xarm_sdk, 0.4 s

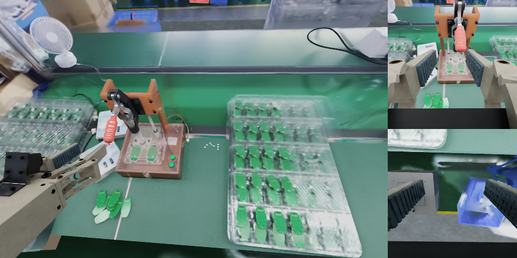R 293 -441 100, 2 0 -100, 2 -100 0, 76. L 482 169 291, 81 -1 -59, -2 -100 0, 42. Camera 362 -42 561, 54 8 -84, 6 -100 -5
right.set_servo_cartesian([293.4, -441.3, 99.8, -180.0, -1.2, 1.2])
right.set_gripper_position(850)
left.set_servo_cartesian([482.1, 168.7, 290.8, -179.7, -53.7, -1.2])
left.set_gripper_position(473)

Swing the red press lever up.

left.set_servo_cartesian([480.1, 160.1, 289.1, -180.0, -54.3, -1.3])
left.set_gripper_position(474)
